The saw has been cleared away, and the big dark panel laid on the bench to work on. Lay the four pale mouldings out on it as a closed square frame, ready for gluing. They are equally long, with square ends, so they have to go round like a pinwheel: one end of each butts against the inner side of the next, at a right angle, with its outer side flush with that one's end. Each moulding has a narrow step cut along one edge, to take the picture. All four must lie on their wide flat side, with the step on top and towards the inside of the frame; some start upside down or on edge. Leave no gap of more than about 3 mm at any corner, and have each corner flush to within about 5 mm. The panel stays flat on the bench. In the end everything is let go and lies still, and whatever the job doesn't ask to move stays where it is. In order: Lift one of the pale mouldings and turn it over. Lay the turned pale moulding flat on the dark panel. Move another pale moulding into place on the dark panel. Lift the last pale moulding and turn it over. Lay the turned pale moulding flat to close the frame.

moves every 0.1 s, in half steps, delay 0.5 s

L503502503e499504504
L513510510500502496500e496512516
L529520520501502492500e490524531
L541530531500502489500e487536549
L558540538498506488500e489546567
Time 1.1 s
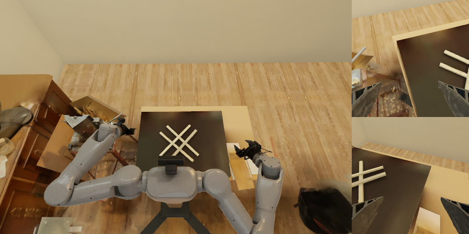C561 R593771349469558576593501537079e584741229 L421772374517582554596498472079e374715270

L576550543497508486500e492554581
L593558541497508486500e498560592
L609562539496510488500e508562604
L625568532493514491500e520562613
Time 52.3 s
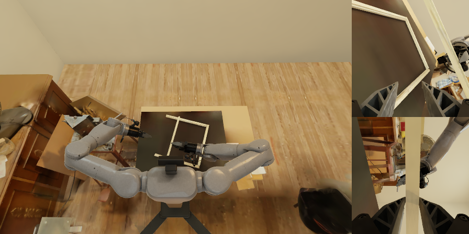C561 R488785353403500524500400501017e603729320 L454796368586551495541425448033e378718312

L510498497497500497500e501502503
L535492492490496487500e503510510
L566486485479492477500e506520517
L589484477470490467500e508532524
L599478472462488461500e511542528
L599476472456488459500e511548526
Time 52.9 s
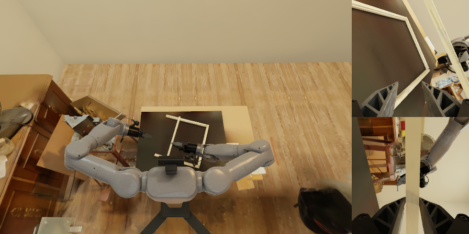C561 R488785353403500525500400501017e604729319 L454795368586550495541425449033e378719312

L589474475455488461500e511552521
L575478480457488466500e509548514
L555482485465490473500e507540509
L534492490479494483500e506526507
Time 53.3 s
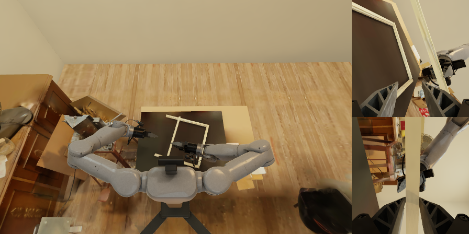C561 R488785353403500525500400501017e604729319 L468791366595532495528411465033e380723316

L513498494490498492500e503512503
L503500497
hold
hold
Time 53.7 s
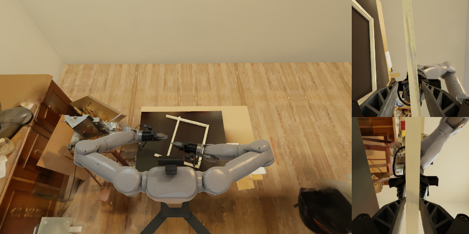C561 R488785353403500525500400501017e604729319 L484785363600505499505400495033e381731319

hold
L506498500
L509500499
L510500497499502502500
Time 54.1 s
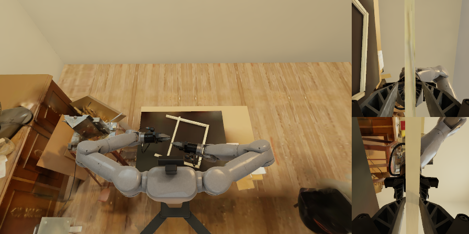C561 R488785353403500525500400501017e604729319 L487785362600499500499400502033e382734320

L510502497
L509500499
L509500499500502500500
L509500499
L506500500
L506502502500500500494
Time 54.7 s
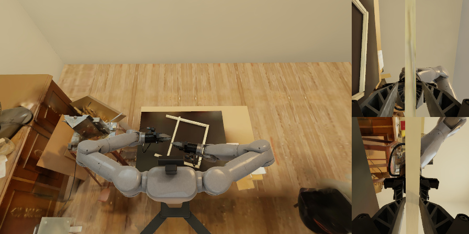C561 R488785353403500525500400501017e604729319 L488785362600500500500400502033e382735321

L508502501500500500494
L508502501
L508502501
L508500501
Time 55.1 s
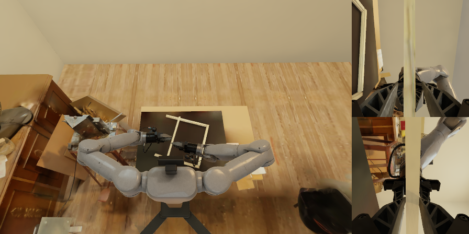C561 R488785353403500525500400501017e604729319 L490785361600499499499400503033e383735322

L506500500
L504500500500500500472
L503500499500500500472
L501500498500500500485
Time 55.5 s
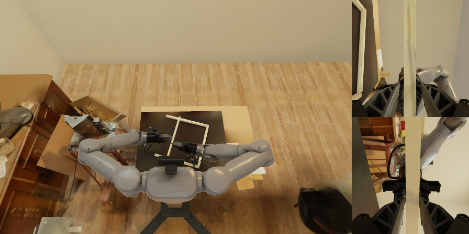C561 R488785353403500525500400501017e604729319 L491785362600499499499400503028e384735323

L501500498500500500485
L501500498500500500485
hold
hold
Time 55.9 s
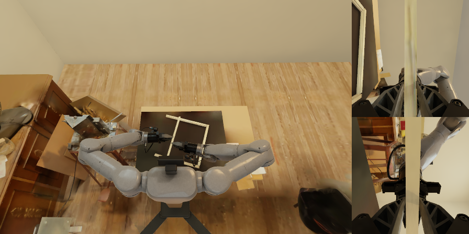C561 R488785353403500525500400501017e604729319 L492785362600500499500400503016e384735323

hold
hold
R500500500500500500514
R500500500500500500510
R500500500499500502508
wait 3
R512500498500498500507
R524500494500500500507
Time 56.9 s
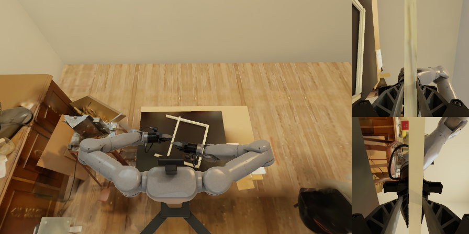C561 R489785353403501525500400501025e604729319 L492785362600499499499400503016e384735323

R531500497
R525500497
R533454493
R543410489
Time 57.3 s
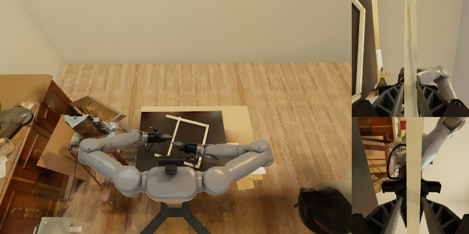C561 R488785353403499525501400501026e604730319 L492785362600499499499400503016e384735323

R533424504506504502500
R516464513507506503500
R503496503
hold
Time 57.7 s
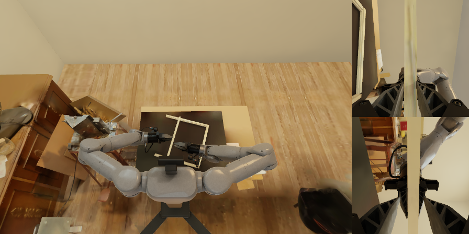C561 R493784351403500524500400502032e607729313 L492785362600499499499400503016e384735323

L504504500501502503490e502498505
L513512499503504508490e508496512
L526524499504506517490e515490523
L535538499507506526490e520482531
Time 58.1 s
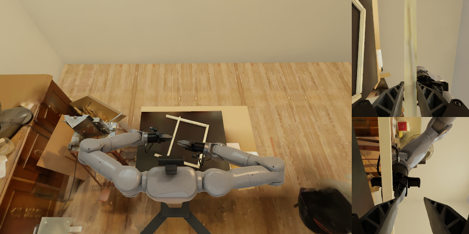C561 R498774351403499525501400500032e612728297 L492785362600499499499400503016e384735323

L540548496508508533490e528474539
L538556496511512539490e536466544
L530564501514512546490e541458548
L515572506516510552490e546450546
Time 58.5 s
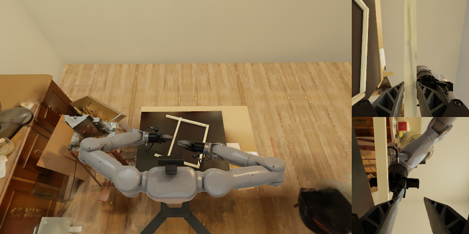C561 R498774351403499525501400500032e612728297 L494788361600504497504400502016e385734325

L497574512519510557490e552442544
L475574520521508562490e556436539
L456564530524506565490e558432533
L435556539524502565490e559430525
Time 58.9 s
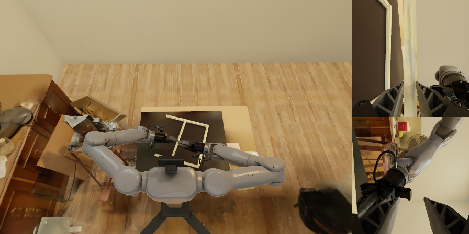C561 R498774351403499525501400500032e612728297 L500800362595531493531405495016e391729332

L420540546525500563490e559430519
L407524550525498562490e556434511
L407508551523498556490e552438505
L412494549520496549490e547446501
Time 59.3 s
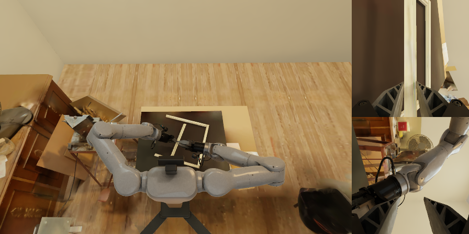C561 R498774351403499525501400500032e612728297 L497816366572569496567429481016e401718341

L423486543519496540490e537456498
L441484530514496529490e527466496
L466490517509498516490e518480498
L489496506504500506490e507492498
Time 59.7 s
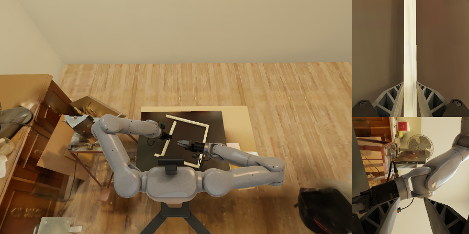C561 R498774351403499525501400500032e612728297 L479825376534593511592470473016e412705344

hold
hold
hold
hold
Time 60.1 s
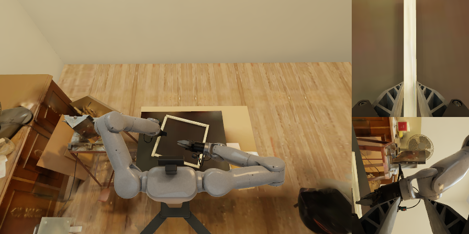C561 R498774351403499525501400500032e612728297 L465823383509597522597497475016e419697344

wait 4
L500506504
L500514506
L501516509
L501516509
L501514509
L501514509
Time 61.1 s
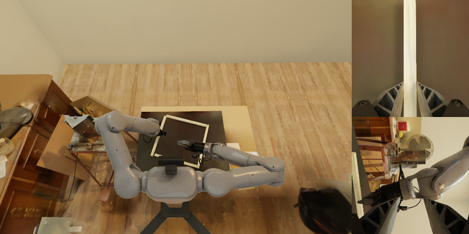C561 R498774351403499525501400500032e612728297 L464823384507597523597499474016e420697344

L502512507
L500510506
L500510506
L500508504
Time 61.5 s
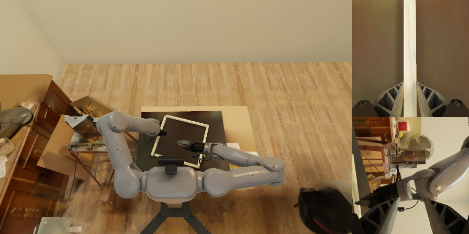C561 R498774351403499525501400500032e612728297 L464825385507597523597499474016e421699345

L501508503
L499508502
L499508502
L499508502
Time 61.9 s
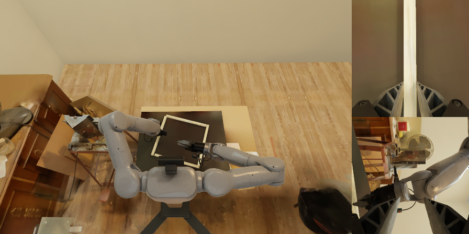C561 R498774351403499525501400500032e612728297 L464827386507597523597499474016e422700346

L499510502
L499510502
L499506502
L500504504
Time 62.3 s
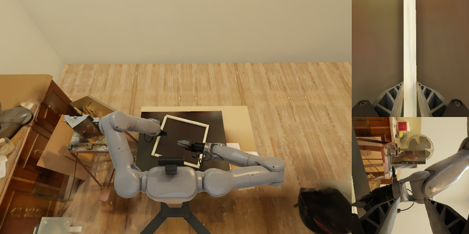C561 R498774351403499525501400500032e612728297 L464829386507597523597499474016e422702347

L502506505
L505506504
L505504504
L503502503
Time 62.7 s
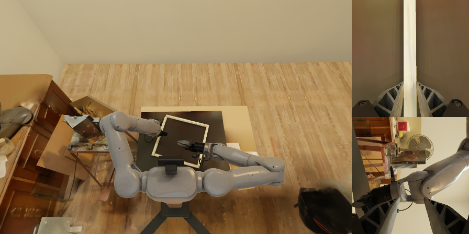C561 R498774351403499525501400500032e612728297 L465831387507597523597499474016e423703348

hold
hold
hold
L502500501500500500514
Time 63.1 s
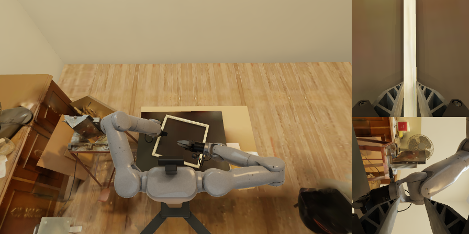C561 R498774351403499525501400500032e612728297 L465831387507597523597499474016e423704348

L502500501500500500513
L500500500500500500510
hold
hold
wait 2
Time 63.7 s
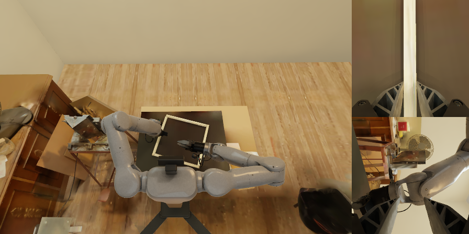C561 R498774351403499525501400500032e612728297 L465832387507597523597499474022e423704348

L499486502500500500506
L499472502500500500506
L500428500
L500392500
L502422507
L500470506
hold
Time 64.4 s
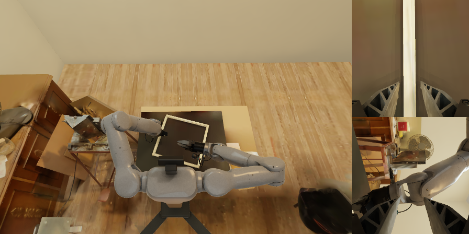C561 R498774351403499525501400500032e612728297 L465830387507597523597499474031e423702348

hold
hold
hold
hold
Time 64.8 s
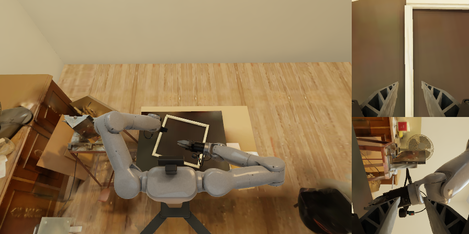C561 R498774351403499525501400500032e612728297 L466816388507597524597499474032e421693342

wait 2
L499498504e498500499
L491492512503504499500e493496495
L482484525510508497500e484490487
L471474536515510495500e476486480
L463468539515512495500e469484475
L455462538515514495500e463482468
L450458534517518494500e457482462
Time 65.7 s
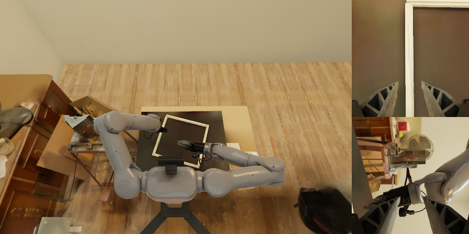C561 R498774351403499525501400500032e612728297 L465816388507597523596499473032e420693342

L444456527517520494500e453482456
L442458516515522495500e452484453
L440460504512524498500e451488449
L439466491507526498500e450492446
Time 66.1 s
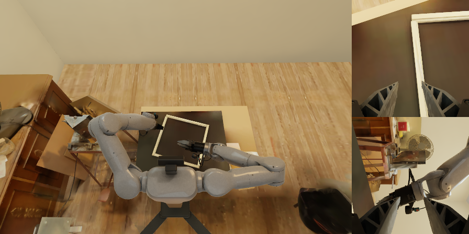C561 R498774351403499525501400500032e612728297 L459810394512594531593500465032e415690338

L442474477505526498500e451496444
L442482467503526499500e451500444
L448488456501528498500e454506443
L451494451498526499500e457508446
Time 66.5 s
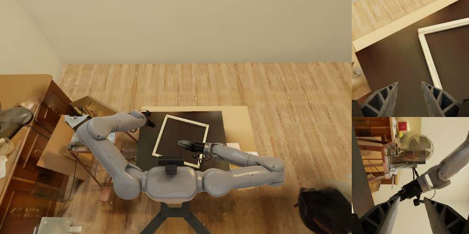C561 R498774351403499525501400500032e612728297 L448802399521590539586502449032e406687329

L457500446496524500500e461512450
L464504445495522502500e466514455
L469508447493520502500e470514460
L474510451494518500500e476514467
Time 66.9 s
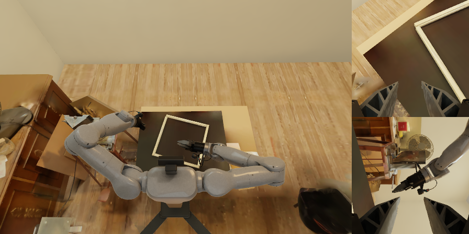C561 R498774351403499525501400500032e612728297 L438798394528589537575503434032e397686319

L477510459496514500500e481512473
L486506469496510500500e487510480
L494502483498506499500e492506488
L498502495e497502497
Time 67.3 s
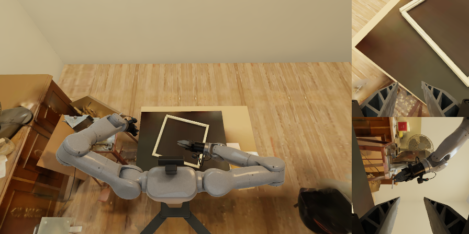C561 R498774351403499525501400500032e612728297 L428798382534590527560501420032e389689309

hold
hold
hold
hold
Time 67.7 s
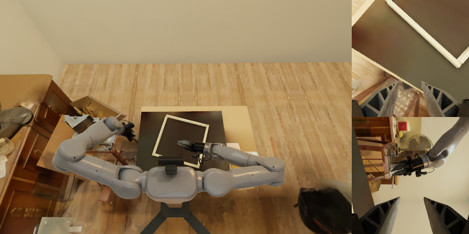C561 R498774351403499525501400500032e612728297 L424800374535591520552499415032e385691304

R500502504498502499500e500500500
R506510517497506497500e499498502
R514518536495512491500e499496504
R524530553490516487500e500492506
R534538567487522484500e499490508
R546548580485528479500e498488510
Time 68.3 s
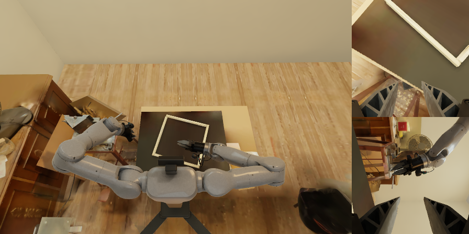C561 R498774351403499525501400500032e612728297 L424800374536591520552499414032e385691304

R556552587484530476500e498486510
R572554591480534475500e498484510
R588560588473538475500e497480507
R600558584471540476500e497478507
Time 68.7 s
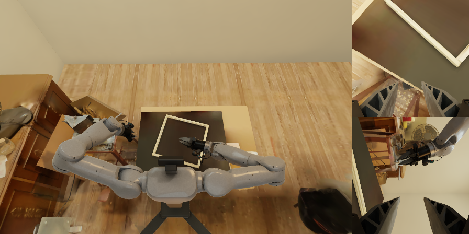C561 R502778359406508534495400507032e612727297 L424800374536591520551499414032e385691304

R611556578466542476500e497476507
R619552564464544477500e496474505
R625546549461544480500e497472503
R625538532459546484500e496472500
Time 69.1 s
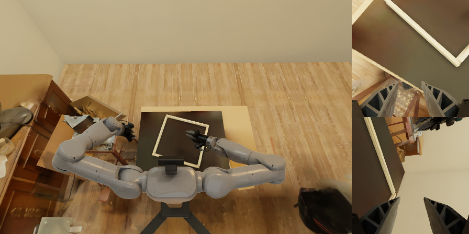C561 R515791376420529552482405526032e611724299 L424800374536591520551499414032e385691304

R622526518458546488500e497470497
R611516501457544494500e496470494
R601504490458542498500e497470492
R584494477459540505500e495472490
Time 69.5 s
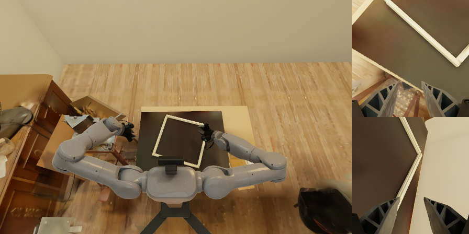C561 R538803389445557562482420557032e611720300 L424800374536591520551499414032e385691304

R569484473462538509500e496472488
R554476472463536511500e496474488
R539468472468534515500e496476488
R525464473472530517500e497478486
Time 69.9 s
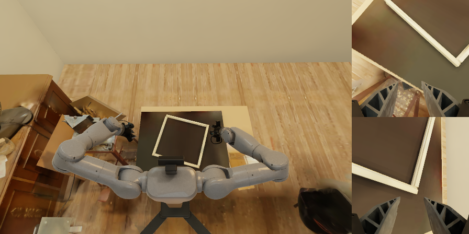C561 R561810389468579552501445584032e610715299 L424800374536591520551499414032e385691304

R516462476476524516500e497482486
R509462482481520516500e498486488
R505468487486516514500e498488488
R505474493491512512500e498490493
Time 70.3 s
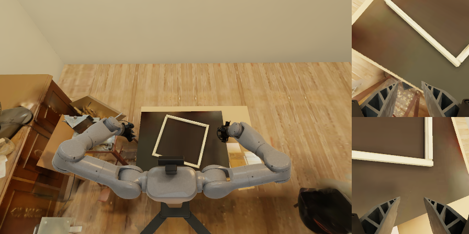C561 R573808382473590534529474592032e610710297 L424800374536591520551499414032e385691304

R503484497495506507500e498494495
R504492500e499496497
R504498501
hold
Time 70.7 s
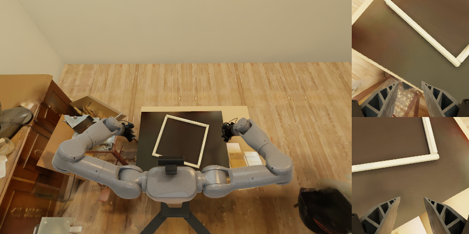C561 R574802376465591523546495589032e609707294 L424800374536591520551499414032e385691304

hold
hold
hold
hold
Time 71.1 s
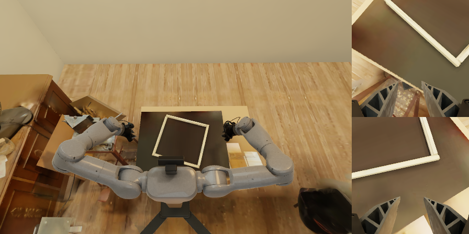C561 R575799375462590522549500587032e609706293 L424800374536591520551499414032e385691304

hold
hold
hold
hold
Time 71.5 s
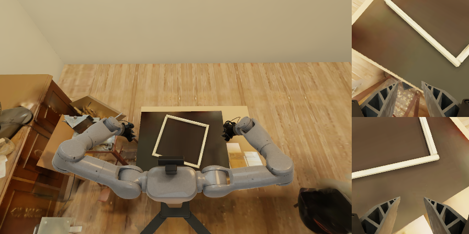C561 R575799376462590522549500587032e609706293 L424800374536591520551499414032e385691304

hold
hold
hold
hold
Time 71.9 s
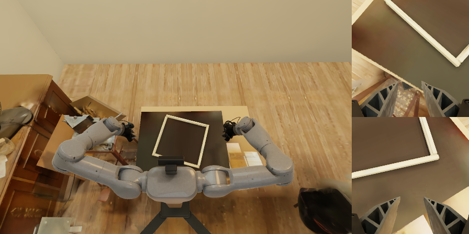C561 R575799376462590522549500587032e609706293 L424800374536591520551499414032e385691304

hold
